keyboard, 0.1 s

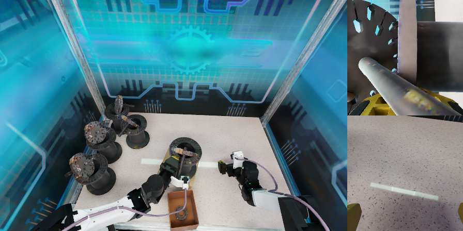R 315 811 420, -12 46 88, 99 -6 16, 93. L 18 655 344, 49 8 87, -6 100 -6, 13. Camera 895, 1 73 68, 100 -1 0

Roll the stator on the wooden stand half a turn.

L> a3 w3 e2 x13
